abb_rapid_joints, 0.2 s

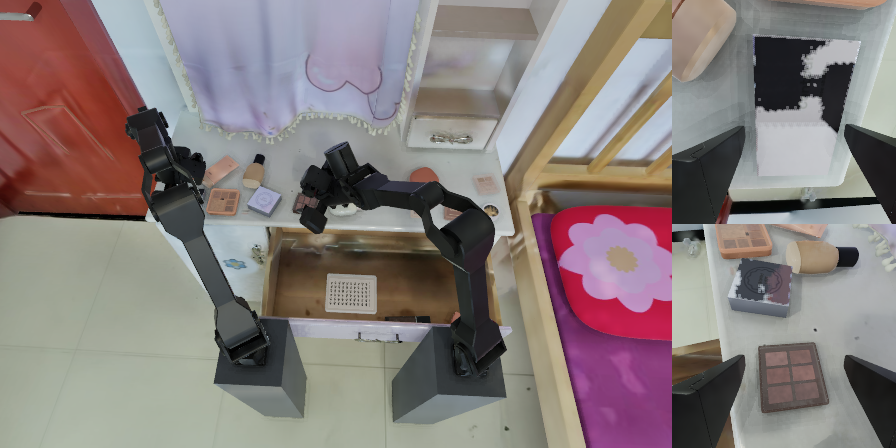R joints 39 118 72 0 -20 -28, 368 140 45, 30 68 -67, 94 -31 12, 74. L joints 31 134 111 -68 -6 117, 376 475 22, -6 8 -99, -100 -6 6, 75. Camera -193 48 876, 51 2 -86, 4 -100 1
T_ROB_R: MoveAbsJ [38.9,117.8,72.2,0.4,-20.0,-27.9], vmax, fine, tool0;
T_ROB_R: g_MoveTo 74.1;
T_ROB_L: MoveAbsJ [30.8,133.5,110.6,-67.9,-5.8,117.2], vmax, fine, tool0;
T_ROB_L: g_MoveTo 74.6;

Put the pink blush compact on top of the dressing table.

T_ROB_R: MoveAbsJ [38.4,113.3,73.2,-7.8,-19.8,-25.3], vmax, fine, tool0;
T_ROB_R: g_MoveTo 73.9;
T_ROB_L: g_MoveTo 75.2;
